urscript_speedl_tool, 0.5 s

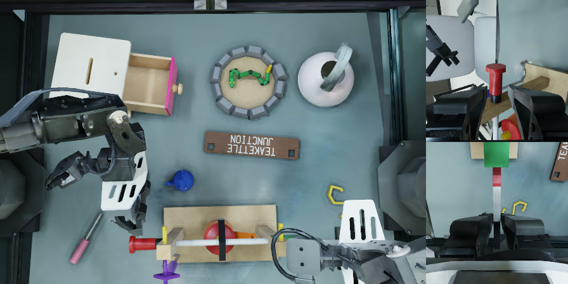R 219 652 -92, -1 100 1, -2 -1 100, 9. L -130 656 -65, 1 64 -77, -2 77 64, 23. Camera 858, 0 99 12, 100 0 0

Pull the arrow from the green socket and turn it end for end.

speedl(in_tool([-0.026, 0.001, -0.001, 0.00, 0.00, 0.00]), a=5) # right
rq_move(255) # right
speedl(in_tool([0.000, 0.000, 0.000, 0.00, 0.00, 0.00]), a=5) # left
rq_move(156) # left
